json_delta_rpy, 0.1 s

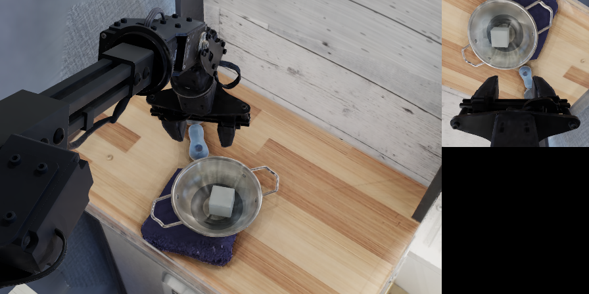R 293 76 100, 14 0 -99, -43 90 -6, 40. Camera 10 -149 621, 44 32 -84, 58 -81 0

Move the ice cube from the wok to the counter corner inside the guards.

{"arm": {"position": {"x": -4.3, "y": -6.8, "z": -3.1}, "rotation": {"roll": 0.1, "pitch": 1.2, "yaw": -0.1}}}
